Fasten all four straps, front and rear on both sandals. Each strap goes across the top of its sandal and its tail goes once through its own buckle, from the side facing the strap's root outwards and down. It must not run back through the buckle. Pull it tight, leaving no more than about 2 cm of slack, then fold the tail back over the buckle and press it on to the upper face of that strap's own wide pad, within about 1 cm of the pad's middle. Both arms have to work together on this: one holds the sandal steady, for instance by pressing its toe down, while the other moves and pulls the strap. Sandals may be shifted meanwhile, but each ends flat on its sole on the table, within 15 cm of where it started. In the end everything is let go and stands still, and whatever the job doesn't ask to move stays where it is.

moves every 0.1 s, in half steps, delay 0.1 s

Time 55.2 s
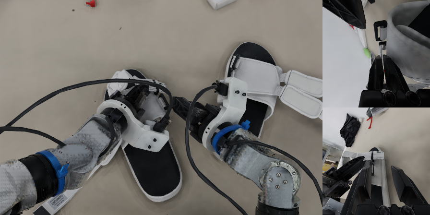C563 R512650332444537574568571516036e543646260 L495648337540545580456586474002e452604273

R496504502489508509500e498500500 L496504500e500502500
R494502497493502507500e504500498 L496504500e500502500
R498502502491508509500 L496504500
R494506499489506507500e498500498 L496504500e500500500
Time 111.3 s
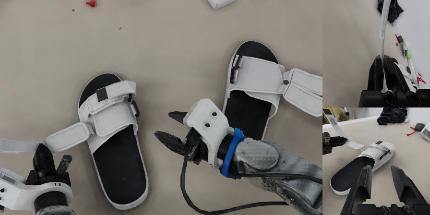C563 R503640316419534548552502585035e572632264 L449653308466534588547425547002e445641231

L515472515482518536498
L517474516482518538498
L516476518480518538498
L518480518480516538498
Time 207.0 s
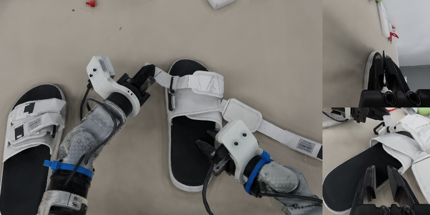C563 R521658318436544564570497572022e567645248 L496653350547532582548413506002e467632269

R520572460471502487500 L471500511500488504498
R518572460471502487500 L471500511500488504498
R518572460471502487500 L471500511502488504498
R518572460471502487500 L473498511502490504498
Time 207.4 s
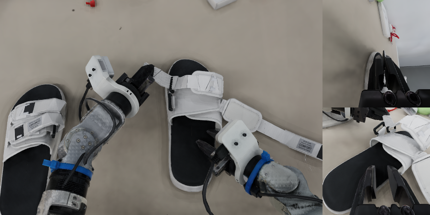C563 R521658318436544564570497572022e567645248 L496654350546532582549413507002e467632269

R518572460471502487500 L475498510502490502498
R518572460471502487500 L479498508502492502498
R518572460471502487500 L492500503
R518574460471502487500 L504504498
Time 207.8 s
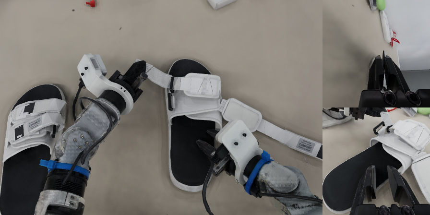C563 R522658318437544564570497572022e567645248 L492653351541532585549413509002e466632269

R518572460471502487500 L506504497
R518572460471502487500 L506504497
R518572460471502487500 L506502497
R518572460471502487500 L506502497
R518572460471502487500 L506502497
R518572460471502487500 L504504498
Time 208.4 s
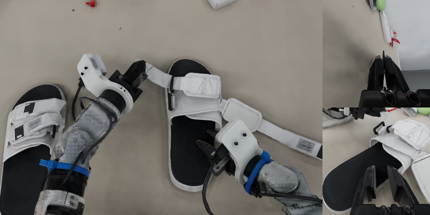C563 R522658318437544564570497572022e567645248 L492653351541532585550414509002e466632269

R518572460471502487500 L504504498
R518572460471502487500 L502506498
R518572460471502487500 L502502498
R518572460471502487500 L502502498
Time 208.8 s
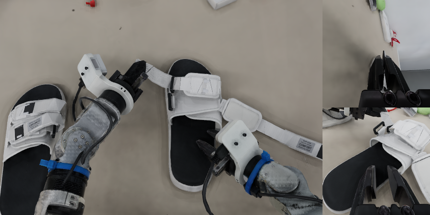C563 R522658318437544564570497572022e567645248 L492653351541532585549413508002e466632269

R518572460471502489500
R518572460471502487500
R518572460471502487500 L491504493500486504498
R518574460471502487500 L481506486503470508498
R518572460471502487500 L473496485507466511498
R518572460471502487500 L467486491509466511498
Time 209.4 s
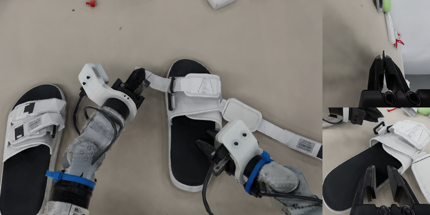C563 R522658318437544564570497572022e567645248 L491656349535535587551415514002e466636266

R518572460471502487500 L467486491507474511498
R518572460471502487500 L467492491505478509498
R518574460471502487500 L469494493505484507498
R518574460471502487500 L480496496504490504498
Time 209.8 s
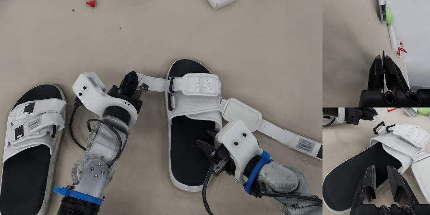C563 R522658318437544564570497572022e567645248 L486655347518533593553417519002e467641261

R518572460471502487500 L484496496
R518572460471502487500 L482496494
R518572460471502487500 L481498492
R518572460471502489500 L479498492
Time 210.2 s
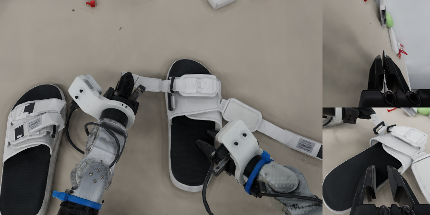C563 R522658318437544564570497571022e567645248 L485654346515533593554418520002e467642260

R518574460471502487500 L482498496
R518572460471502487500 L486500499
R518572460471502487500 L488502499
R518572460471502487500 L490502499
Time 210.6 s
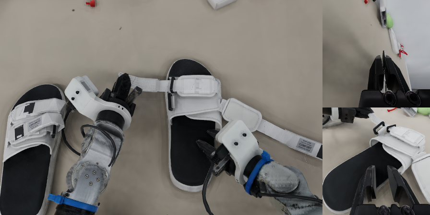C563 R522658318437544564570497572022e567645248 L483654345515532593554418519002e466642259

R518572460471502487500 L490500499
R518574460471502487500 L490502501
R518572460471502487500 L492502501
R518572460471502487500 L492502499
R518572460471502487500 L492502499
R518572460471502489500 L494500501
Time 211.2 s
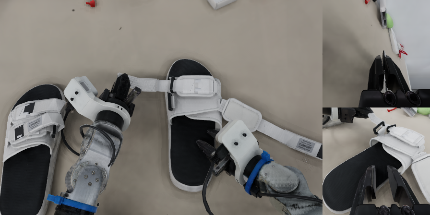C563 R522658318437544564570497572022e567645248 L483654345515532593554418519002e465642259

R518572460471502489500 L494500501
R518572460471502487500 L494500501
R518572460471502487500 L496500502
R518574460471502487500 L496500502
R518572460471502487500
R518572460471502487500
R518572460471502487500
R518572460471502487500
R518572460471502487500 L508476499509504513498
R518574460471502487500 L518456498518510526498
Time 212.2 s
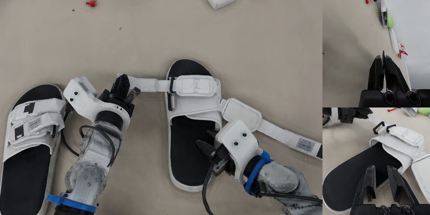C563 R522658318437544564570497572022e567645248 L483654345515533593554418520002e465642259

R518572460471502489500 L528442499525514537498
R518572460471502489500 L536442497526516539498
R518574460471502487500 L545448496524518541498
R518574460471502487500 L549452495522520542498
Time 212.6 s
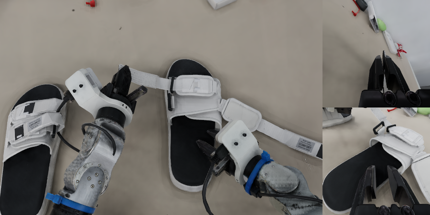C563 R522658318437544564570497572022e567645248 L484646345514524596570429507002e463641260

R518570462471500487500 L553460493518520542498
R518566462471498487500 L557468491516520544498
R515554467471494487500 L559478490514518546498
R515542471471490487500 L559484490512518545498
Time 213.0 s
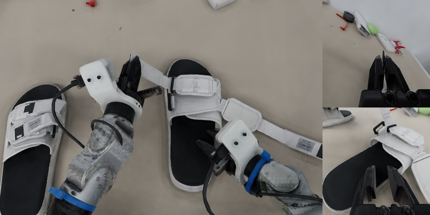C563 R522658318436545563569497572022e568644249 L489638345516516597586450494002e462638262

R519524472473486489500 L559492490508518547498
R519506474477482492500 L557498489506516547498
R528484477482482496500 L555504487503516549498
R532464481490482499500 L553506487503514549498
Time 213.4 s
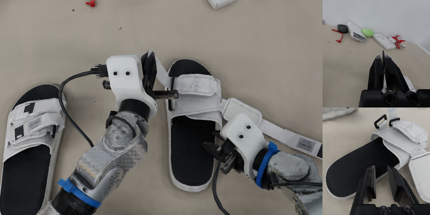C563 R525658317435555553563500578022e572640252 L496634345519515597596475485002e462635265

R542450486499484506500 L551510489501514548498
R548448487503488510500 L549512489502512546498
R535464489503492510500 L539514490501510532498
R542472500503494510500 L539518490499510532498
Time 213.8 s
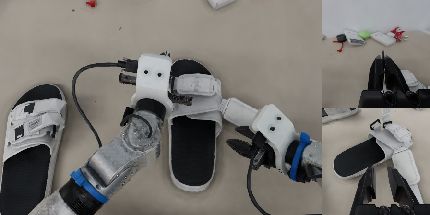C563 R533651316432555548559501581022e578635253 L502633344520517596598500480002e463632268

R553476509505496513500 L543518490499510536498
R547484511505498511500 L537516492499508532498
R544486522505498511494 L537522492497510532498
R547488535507498511494 L537526492497510536498
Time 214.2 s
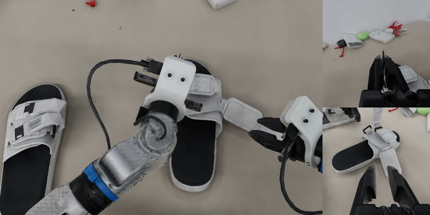C563 R543646318428548550558503582021e581632251 L508634343521519596595520476002e465629271

R545492532505498509500 L533524493497508532498
R536496544505498507492 L531526491495508532498
R527496553504498504493 L529526493495510532498
R523502556502498504500 L527526493495510532498
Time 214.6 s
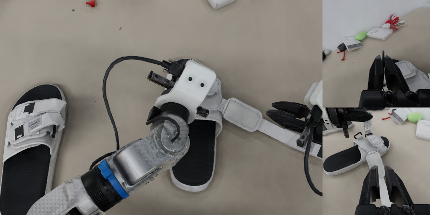C563 R549643325425542552558503581012e580630255 L512636343521523595590534472002e468627273

R515514532 L521522494496508522498
R507518509 L523528492495508528498
R501514494 L527532493494512538498
R495506493 L521528494495510532498
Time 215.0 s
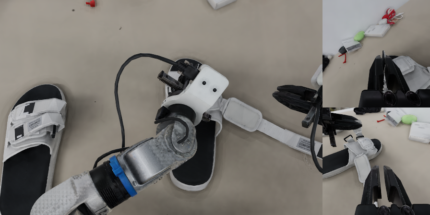C563 R553643333425540553559503581008e577628262 L515639342521527594581549468002e470625274

R495504493 L519528492493510529498
R495504493 L515530493493508529498
R496502496 L515530493493508531498
R498502496 L513524493494508522498
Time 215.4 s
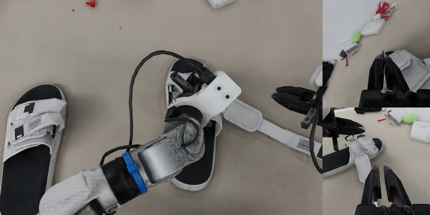C563 R552643333425540552558503582008e577628262 L518642342521533592570561462002e473622276

L509520495494506520498
L509520495494506520498
L508522497494506524498
L509524495494508524498
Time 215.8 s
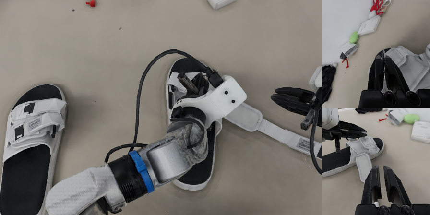C563 R552643332424540551557503582008e577628262 L520645342521537591561567458002e475621276

L507520495494506520498
L505514494495504514498
L504512496495502508498
L504510496497502506498
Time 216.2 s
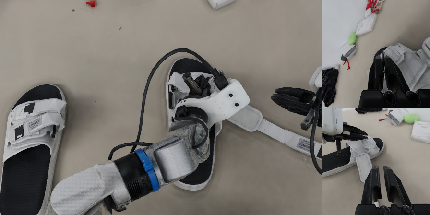C563 R552644332424540551557503582008e577628262 L520646342520540589555571456002e477619277

L502508496
L502508496
L502508496
L502506496
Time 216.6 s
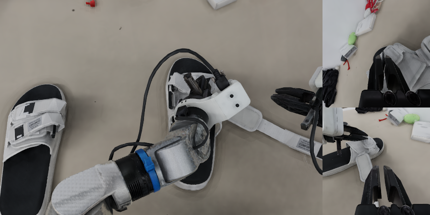C563 R552644332424540551557503582008e577628262 L521647342520541589553572455002e477619277

L502506496
L500504498
hold
hold
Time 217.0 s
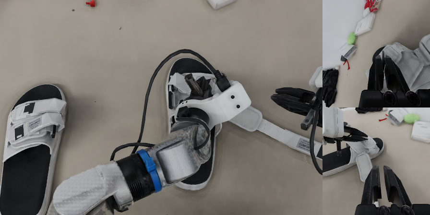C563 R552644332424540551557503582008e577628262 L521647341520541589553572455002e478619277

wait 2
L498502504498494500498
L497500510500488500498
L492500515500484500498
L492496517500484500498
L492496515500486500498
